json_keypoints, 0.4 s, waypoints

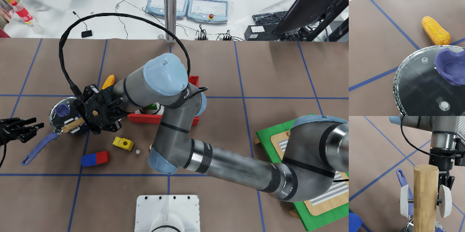R 358 223 339, -4 78 -63, 71 46 53, 35. L 409 547 130, 61 -36 -71, -51 -86 -1, 41. Camera 188 -20 788, 36 -1 -93, 0 -100 1
{"right": {"points": [363.2, 129.1, 414.3, 338.7, 209.9, 324.7, 378.2, 235.3, 353.9]}, "left": {"points": [335.3, 590.5, 214.4, 393.1, 521.1, 129.5, 424.3, 573.8, 129.9]}}

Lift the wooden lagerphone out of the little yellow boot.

{"right": {"points": [346.3, 104.9, 421.8, 356.3, 170.8, 321.5, 364.7, 184.5, 333.3]}, "left": {"points": [335.3, 590.6, 214.2, 393.0, 521.3, 129.4, 424.3, 573.9, 129.7]}}
